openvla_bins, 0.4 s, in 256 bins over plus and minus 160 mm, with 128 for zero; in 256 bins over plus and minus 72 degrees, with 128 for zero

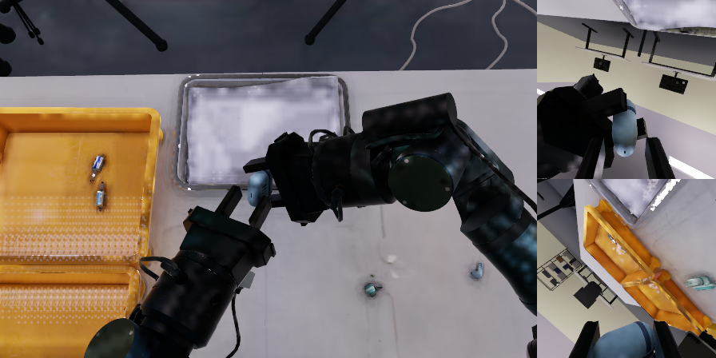R -8 6 666, -79 12 60, 37 87 32, 47. L -27 32 637, 45 -74 49, -88 -28 38, 36. Camera 860, 0 -39 -92

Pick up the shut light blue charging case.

128 128 128 128 128 128 14 130 124 131 128 128 128 189
